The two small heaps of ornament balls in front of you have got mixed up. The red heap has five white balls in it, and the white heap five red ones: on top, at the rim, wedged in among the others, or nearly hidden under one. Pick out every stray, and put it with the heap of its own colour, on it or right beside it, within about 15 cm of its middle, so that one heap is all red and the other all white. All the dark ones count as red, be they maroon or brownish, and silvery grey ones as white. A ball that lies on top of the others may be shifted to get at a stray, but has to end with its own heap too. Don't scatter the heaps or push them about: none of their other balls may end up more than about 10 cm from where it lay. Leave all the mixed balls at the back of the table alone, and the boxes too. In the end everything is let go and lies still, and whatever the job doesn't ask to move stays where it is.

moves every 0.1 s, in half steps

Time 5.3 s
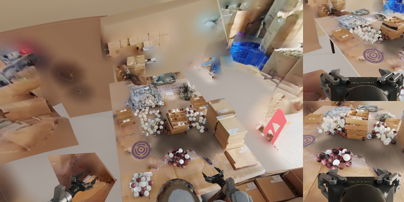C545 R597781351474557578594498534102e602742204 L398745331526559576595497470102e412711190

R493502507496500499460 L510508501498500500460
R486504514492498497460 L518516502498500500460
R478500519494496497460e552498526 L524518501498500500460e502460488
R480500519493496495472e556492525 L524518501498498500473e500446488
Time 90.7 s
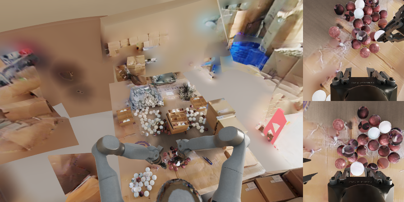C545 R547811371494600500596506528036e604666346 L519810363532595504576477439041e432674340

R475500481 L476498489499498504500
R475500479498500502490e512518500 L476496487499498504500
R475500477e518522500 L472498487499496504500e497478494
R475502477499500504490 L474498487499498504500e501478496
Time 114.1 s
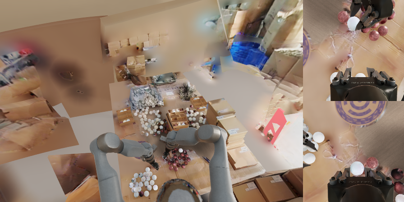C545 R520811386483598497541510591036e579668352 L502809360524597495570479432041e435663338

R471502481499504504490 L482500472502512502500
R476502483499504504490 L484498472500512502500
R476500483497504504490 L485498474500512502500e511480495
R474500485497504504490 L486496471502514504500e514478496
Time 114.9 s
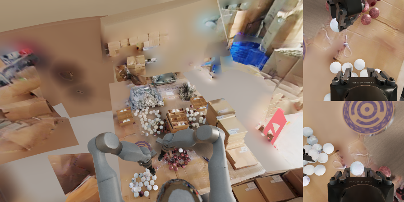C545 R509811381477597497546514588036e577670353 L495808350519598494557484420041e435658336

R476500483497504504490 L485498474502514504500
R472500483 L484498470502514504500
R472502485499504504490 L484498470500514502500
R474502485 L485498474500514502500
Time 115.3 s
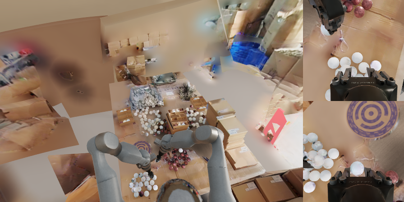C545 R504811379475597496547516587036e576671354 L492808345516599494549487414041e435655335

R478500485498504502490 L485498474500512502500
R474500483499504504490e504514503 L486498471502512504500
R472500483497504504490e506518503 L484498470502512504500
R473502481497504504490 L484498470500514502500
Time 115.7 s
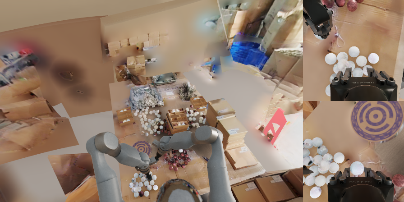C545 R498811376472596496549518585036e576673354 L489808341513599495541490409041e435653334

R476500489 L485498474500514502500
R476500485499504504490 L487498473502512504500
R472500483497504504490 L484498472502512504500
R474502483496504502490 L484498470500514502500
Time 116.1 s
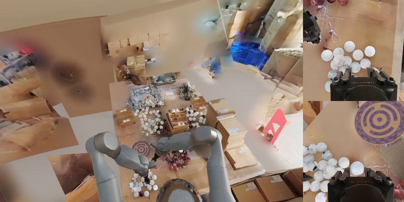C545 R493811374470595496551520583036e576675354 L485808336510599495533492406041e436652333

R474502485499504504490 L482498472500514502500
R474500487e506520503 L486498471500512502500
R476502485498502502490e508522503 L486498471502512504500
R474500485497504504490 L484500472502514504500
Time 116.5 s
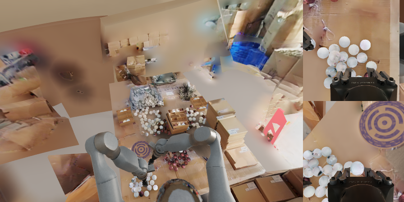C545 R488811371467594496552521582036e575678355 L482808331508600496524495403041e436650332

R476500487497506504490 L484500470500514504500
R474500487499504504490 L482500472502514504500e492500497
R474500485499502504490 L485500474502512502500e490502497
R474504483499504504490 L486504469500512502500
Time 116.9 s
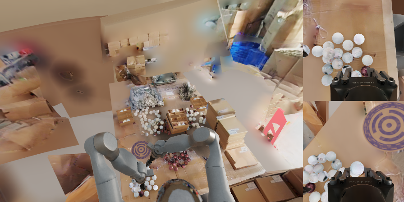C545 R483811369464593497555524580036e574680355 L479808327505600498515497401041e436650332

R476506485e504526503 L487508473500512504500
R478506483496502502490e504528503 L489510475500512502500
R480504486497504504490 L489510477500510502500
R485504494 L489508479500508502500
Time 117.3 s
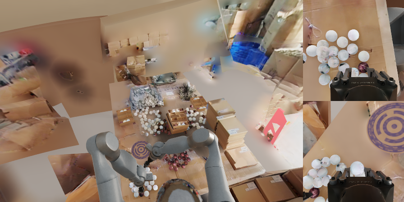C545 R478812367462593497556525579036e574684356 L476810323503600499507499400041e437651333

R485502492498502502490 L492506481500508502500e492512503
R485502492 L492506485500508502500e490512503
R491506495 L497508488
R491508495498502502490 L499510490500504500500
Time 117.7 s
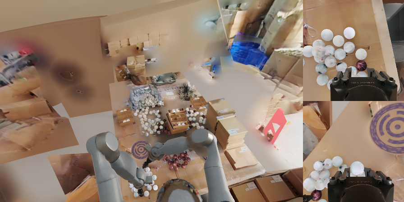C545 R476813366461592496556527579036e573685356 L475811321502600499502499400041e436653334

R493510495e504518501 L497512492500504502500
R494508497 L497510492500504502500
R496508499 L497510494
R496508500500502500490 L497510494500504500500
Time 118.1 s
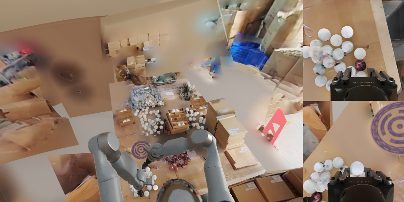C545 R474814365461592496556527578036e573688356 L474813320501600500500500400041e438655335

R496508497 L499510494
R495506495 L498508496500504502500
R494506497500502502490 L498508498
R494508497 L498510498500504500500e493514505
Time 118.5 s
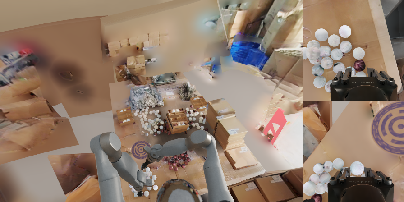C545 R473815365460592497557527578036e572689356 L474815319501600500497500400041e439656336

R495508495 L498510496e491516505
R495508495498502500490 L500510496500502500500
R496508497 L498508498500504502500
R496506497 L498506498
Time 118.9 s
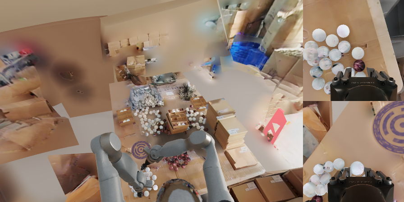C545 R472817364460591497558528577036e572690356 L474817319500600500495500400041e438659337

R498504498 L498504498
hold
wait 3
R500508500 L500504500500510500500
R500514500 L500508498500520500500
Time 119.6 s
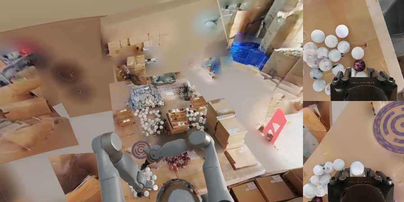C545 R472818364459591497558528577036e571691356 L474818319500600501489501401041e439659338

R500516498 L500508496500516500500
R502514498 L498506496500514500500e494510503
R502514498 L500506498500516500500e490512501
R502514500 L501506496498514500500
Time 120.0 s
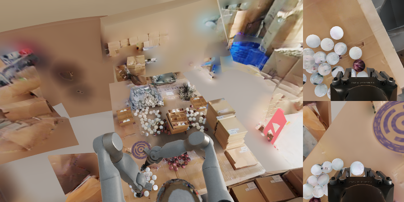C545 R472821364459591497558528577036e571693356 L473819319500600501478501403041e440661338

R502512500 L502506498500512500500
R502508500 L500508500
R502506500 L500508498e488514501
R500506500 L502510500e484516502
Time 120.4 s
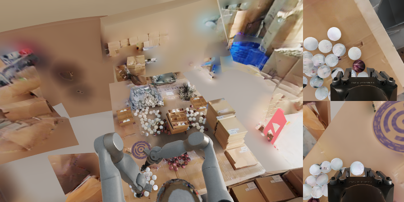C545 R472822364459591497558528577036e570694356 L473821318500600501474501404041e440663339

R500506500 L504510500
R502506500 L502508500
R502506500 L502508502
R502506500 L500510500
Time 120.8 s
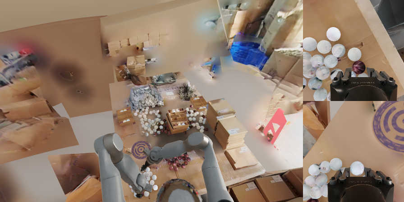C545 R472823364459591497558528577036e570695356 L473822318500600501474501403041e440665340

R502506498 L500510500
R502506498 L500510500
R502506500 L502510502
R500504500 L500506500
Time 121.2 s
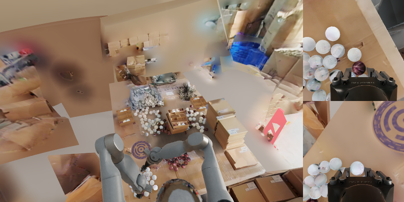C545 R472824364459591497558528577036e570695356 L473824318500600501474501403041e440667341

R500504500
hold
hold
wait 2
R502500500500500502514 L502500500498500500484
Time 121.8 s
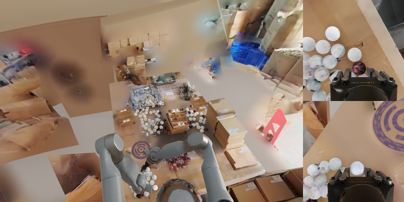C545 R472824364459591497558528577037e570696356 L473825318500600501474501403039e440667341

R502500500500500502506 L502500500498500500484
L500500502500500500489
R502500500 L502498502500500500489
R506488499 L502488504500500500489
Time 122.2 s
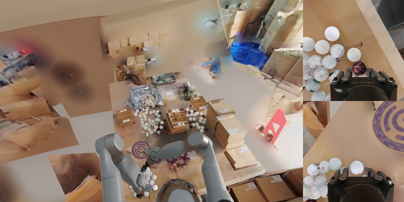C545 R472824364459591497557529577042e570695356 L474824319500600500474500404036e440666341

R510478501 L504476503
R511470505 L504470498
R507476505 L501478494
R511478507 L506480497498496498490
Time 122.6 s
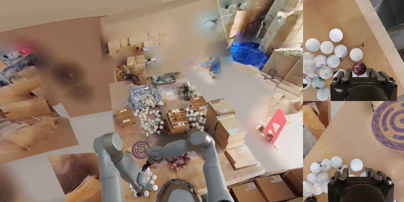C545 R474820364459591497557529577042e573692356 L474820319500600501474501403036e440662339

R517478508500502498500 L512478500498490498490
R517476510 L517474504498488498490
R515474510502502498500 L516474502496490499490
R515476508 L512478502498492498490
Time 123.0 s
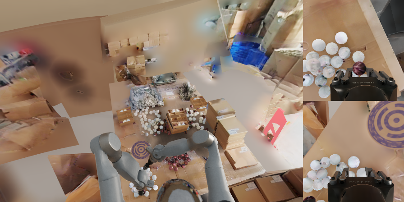C545 R478816365461592497559528576042e576688356 L478815321501600499482499402036e437658337

R518482512500502498500 L517484506498490496490
R522488513 L521488505496486497490
R524490517501502496500 L526490513498486496490
R528492517501504496500 L526490515498486498490e512492500
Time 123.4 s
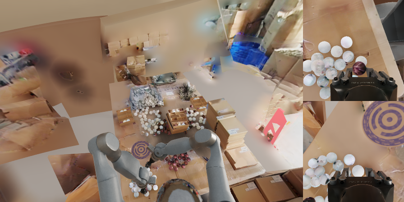C545 R483814367463593497561526575042e578686356 L482812322504600497491498400036e436657336

R524492513 L522490511498486498490e516490500
R526496515500502496500 L524494513498488496490
R524496515 L526498513498488496490
R523496519502504498500 L528500513496486497490
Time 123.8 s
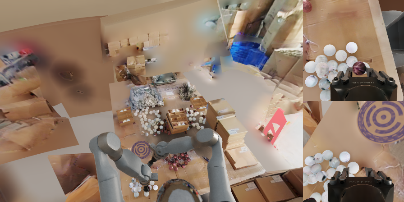C545 R488814369465594497562525574042e581684356 L487811325506600496501496400036e437657336

R527498521501504496500 L526500511496486499490
R526498517 L524500511498486498490
R524496517502504498500 L526500511498488496490
R527498521501504496500 L526500511498488496490e513502504
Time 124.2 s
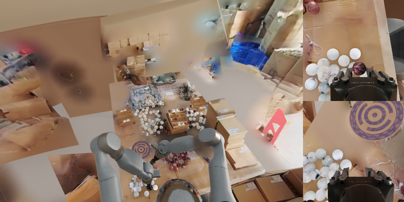C545 R493814372468595498564524573042e583683355 L492811327509599495511494401036e438658337

R524496517 L528500513498486498490e515502506
R525496519502504498500 L526500515498486498490
R527498521501504496500e502482498 L526500513496486497490
R524498515e498482498 L526500511496486497490
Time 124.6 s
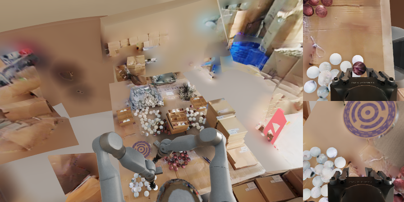C545 R498814374470595498566522572042e584681355 L498811329511599494521491403036e439660338

R525496519501502496500 L526500511498486496490
R527496519 L526500513498488498490
R527496521501504496500 L528500513496486499490e513506504
R527498519 L528500513498486496490
